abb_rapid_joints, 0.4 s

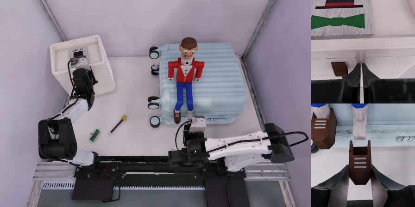R joints 91 69 48 -78 68 98, 139 -149 181, 93 -3 -37, -2 -100 2, 31. L joints 2 84 48 23 -15 -2, 448 364 218, 94 28 -20, 29 -96 -1, 0. Camera -198 -24 971, 52 4 -85, 1 -100 -4
T_ROB_R: MoveAbsJ [91.4,68.9,48.4,-78.4,67.6,97.8], vmax, fine, tool0;
T_ROB_R: g_MoveTo 30.7;
T_ROB_L: MoveAbsJ [2.1,83.9,48.1,23.3,-14.5,-2.2], vmax, fine, tool0;
T_ROB_L: g_MoveTo 0.0;

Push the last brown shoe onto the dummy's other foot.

T_ROB_R: MoveAbsJ [90.6,68.9,49.0,-78.0,67.7,97.4], vmax, fine, tool0;
T_ROB_R: g_MoveTo 0.0;
T_ROB_L: MoveAbsJ [2.0,83.9,47.9,23.1,-14.4,-2.5], vmax, fine, tool0;
